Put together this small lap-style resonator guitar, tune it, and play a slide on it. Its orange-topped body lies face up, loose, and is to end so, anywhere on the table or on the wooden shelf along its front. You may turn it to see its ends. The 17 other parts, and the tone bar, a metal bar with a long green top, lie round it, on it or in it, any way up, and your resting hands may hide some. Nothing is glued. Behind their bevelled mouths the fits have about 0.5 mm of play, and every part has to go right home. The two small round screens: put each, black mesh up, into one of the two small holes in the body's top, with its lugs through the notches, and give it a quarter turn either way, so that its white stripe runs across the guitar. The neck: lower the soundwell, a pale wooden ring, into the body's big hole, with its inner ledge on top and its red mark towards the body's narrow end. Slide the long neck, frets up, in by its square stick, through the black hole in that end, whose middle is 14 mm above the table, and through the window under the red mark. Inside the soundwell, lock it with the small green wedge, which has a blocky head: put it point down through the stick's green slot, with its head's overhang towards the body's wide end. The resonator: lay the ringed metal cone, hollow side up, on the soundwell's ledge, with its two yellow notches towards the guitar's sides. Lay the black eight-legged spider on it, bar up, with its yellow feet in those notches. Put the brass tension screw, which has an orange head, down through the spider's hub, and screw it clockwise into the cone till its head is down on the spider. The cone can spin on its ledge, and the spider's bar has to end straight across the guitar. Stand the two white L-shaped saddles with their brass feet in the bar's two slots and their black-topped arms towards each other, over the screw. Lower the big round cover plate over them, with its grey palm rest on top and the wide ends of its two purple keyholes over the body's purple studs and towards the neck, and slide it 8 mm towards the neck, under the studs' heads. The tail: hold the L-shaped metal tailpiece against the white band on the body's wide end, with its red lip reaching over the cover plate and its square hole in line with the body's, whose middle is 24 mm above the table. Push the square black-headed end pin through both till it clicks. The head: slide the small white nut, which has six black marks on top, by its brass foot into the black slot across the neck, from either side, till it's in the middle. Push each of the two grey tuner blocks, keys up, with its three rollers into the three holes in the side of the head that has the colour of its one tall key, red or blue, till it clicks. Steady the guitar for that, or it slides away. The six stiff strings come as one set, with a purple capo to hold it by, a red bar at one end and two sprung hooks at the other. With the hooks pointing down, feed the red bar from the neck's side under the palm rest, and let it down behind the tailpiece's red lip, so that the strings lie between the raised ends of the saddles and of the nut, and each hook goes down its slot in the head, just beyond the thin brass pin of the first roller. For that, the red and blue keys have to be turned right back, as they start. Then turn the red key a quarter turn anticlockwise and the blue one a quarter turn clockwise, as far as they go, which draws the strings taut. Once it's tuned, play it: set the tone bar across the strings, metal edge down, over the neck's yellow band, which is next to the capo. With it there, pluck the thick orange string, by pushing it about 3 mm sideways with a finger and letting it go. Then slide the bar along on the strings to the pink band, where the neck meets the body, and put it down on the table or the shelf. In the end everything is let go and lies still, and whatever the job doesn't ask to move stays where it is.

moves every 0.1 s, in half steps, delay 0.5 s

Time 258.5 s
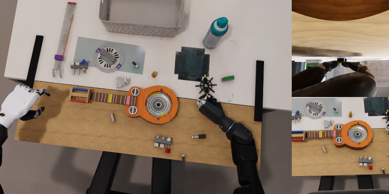C579 R562759302508549587400499509005e583717207 L414717285553585498546474585043e372721207

R506462499
R506484499
R504498499
hold
hold
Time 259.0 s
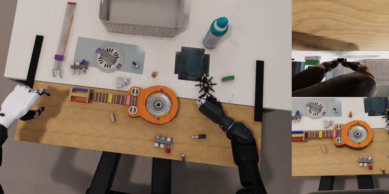C579 R562755303508550586400499509005e585715206 L414717285553585498546474585043e372721207

R493478495499502510500 L500500500500500500482
R487456490496502519500 L500500500500500500482
R477454481493500527500 L500500500500500500492
R475462475492498533500
R470474472493498535500
